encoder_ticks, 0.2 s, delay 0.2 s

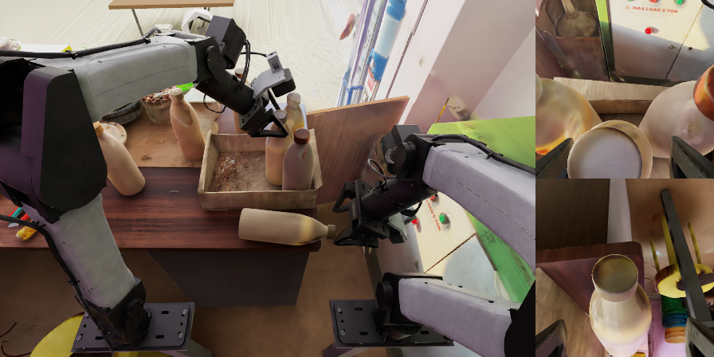R joints -2 64 37 -60 -30 97, 166 -163 83, 7 50 -87, -99 14 1, 73. L joints -25 105 90 -45 40 47, 355 -45 196, 8 -74 -67, -99 -11 0, 59. Camera -97 -19 568, 62 0 -78, -1 -100 -2
2022,2779,2475,1362,1707,3149,73,1762,3240,3070,1538,2500,2587,59

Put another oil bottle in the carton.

2022,2779,2475,1362,1707,3149,74,1837,3255,3248,1401,2489,2560,74
